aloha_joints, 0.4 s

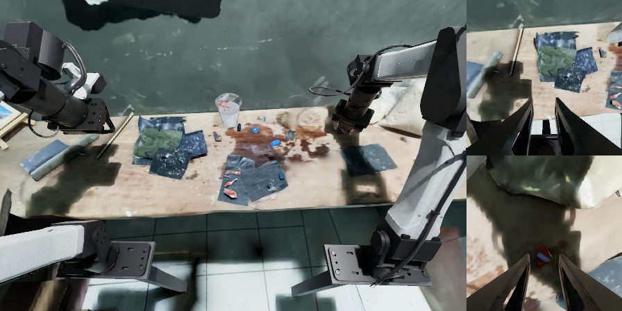R joints -3 118 81 -44 5 29, 408 -349 14, 13 -9 -99, -54 -84 0, 45. L joints 3 65 62 -64 2 3, 251 319 191, 40 -1 -91, -1 -100 1, 34. Camera -90 -9 559, 58 4 -81, 2 -100 -3
[0.057, 1.128, 1.087, -1.118, 0.033, 0.057, 0.35, -0.059, 2.064, 1.407, -0.775, 0.085, 0.507, 0.46]

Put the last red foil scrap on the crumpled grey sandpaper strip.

[0.057, 1.128, 1.087, -1.118, 0.033, 0.057, 0.35, -0.059, 2.063, 1.399, -0.767, 0.084, 0.507, 0.19]
